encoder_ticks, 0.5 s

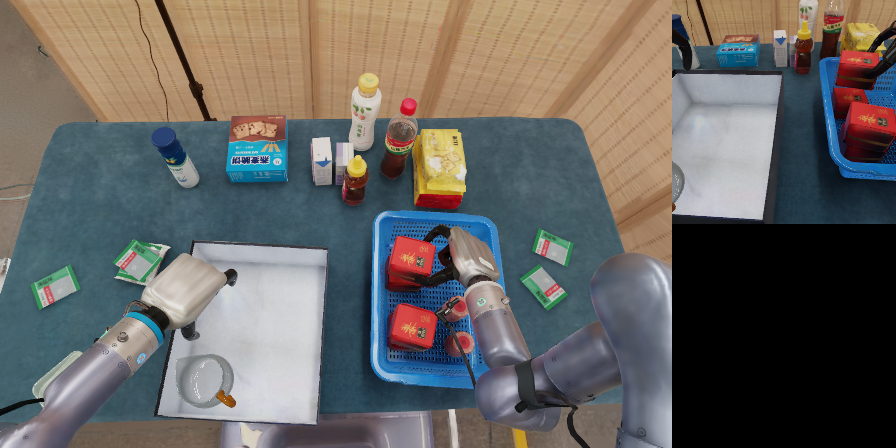R joints 77 -68 -16 -125 -2 83 14, 417 -227 151, 29 72 -63, 92 -38 -1, 69, tips -23 80 127, -36 137 136, -34 80 85, -48 80 71, -62 79 58. L joints -63 -46 -9 -129 29 40 49, 364 150 188, -8 -7 -99, 81 -59 -2, 87, tips -5 73 137, 7 147 142, 19 78 94, 34 77 79, 51 79 68. Camera 199 -22 831, 41 -7 -91, -12 -99 2
2930,1280,1871,628,2026,2989,2205,69,-23,80,127,-36,137,136,-34,80,85,-48,80,71,-62,79,58,1331,1519,1945,582,2376,2502,2607,87,-5,73,137,7,147,142,19,78,94,34,77,79,51,79,68

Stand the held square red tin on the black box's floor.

3038,1302,1946,579,2133,2994,2159,23,-23,80,127,-36,137,136,-34,80,85,-48,80,71,-62,79,58,1052,1452,1970,620,2012,2617,2669,85,-5,73,136,7,147,142,19,78,94,34,77,79,51,79,68
